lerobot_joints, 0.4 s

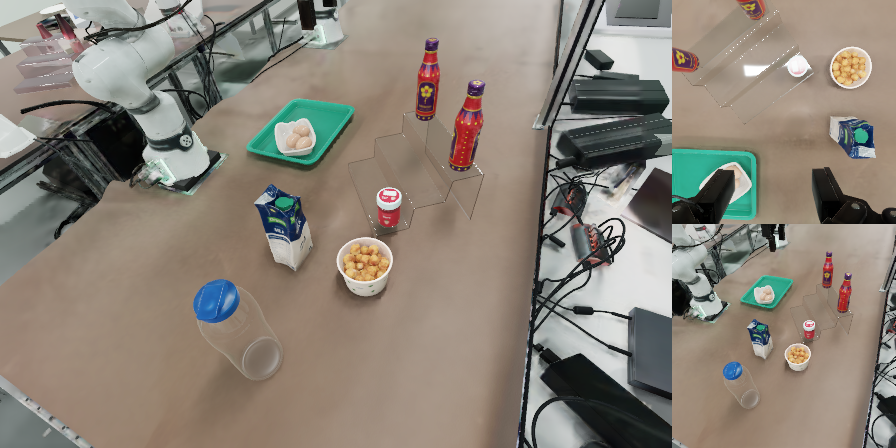R joints -1 -1 0 -91 2 89 -1, 544 4 461, -2 4 -100, 2 -100 -4, 64. Camera 841 -538 648, -35 56 -75, 91 41 -11
{"j1.pos": -0.7, "j2.pos": -0.8, "j3.pos": 0.2, "j4.pos": -90.8, "j5.pos": 2.0, "j6.pos": 88.6, "j7.pos": -1.0, "grip.pos": 100}

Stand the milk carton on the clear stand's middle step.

{"j1.pos": -4.0, "j2.pos": -1.5, "j3.pos": -3.0, "j4.pos": -103.4, "j5.pos": 1.3, "j6.pos": 100.8, "j7.pos": -7.2, "grip.pos": 100}
